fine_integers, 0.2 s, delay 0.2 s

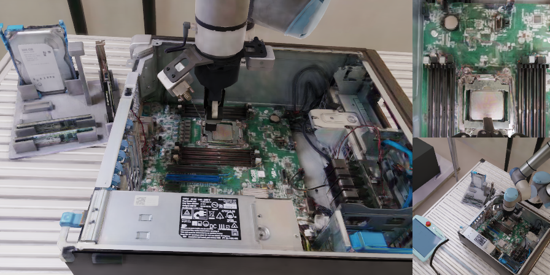R 319 -66 47, 0 0 -100, 100 -6 0, 0. Camera 759 -129 472, -69 9 -72, 6 100 7
31867,-6606,4740,-22883,-21504,-22,0

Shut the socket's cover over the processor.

32700,-7000,5379,-22863,-21482,-6,8
